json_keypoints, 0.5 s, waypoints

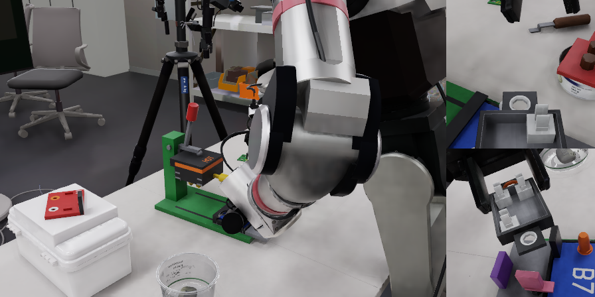R 215 -59 145, -41 81 -42, 90 31 -29, 40. L 151 77 125, 49 -77 -42, -84 -54 0, 50. Camera -308 795 590, 56 -73 -39, -79 -61 0
{"right": {"points": [264.9, -155.5, 195.8, 188.1, -68.1, 153.7, 242.7, -49.4, 136.0]}, "left": {"points": [92.9, 169.0, 175.4, 122.1, 58.3, 125.2, 180.8, 95.7, 125.0]}}

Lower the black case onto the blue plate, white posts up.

{"right": {"points": [245.0, -69.2, 220.8, 167.1, -2.3, 151.8, 218.0, 30.2, 152.2]}, "left": {"points": [93.0, 168.9, 175.4, 127.2, 61.5, 125.3, 175.7, 92.4, 125.2]}}
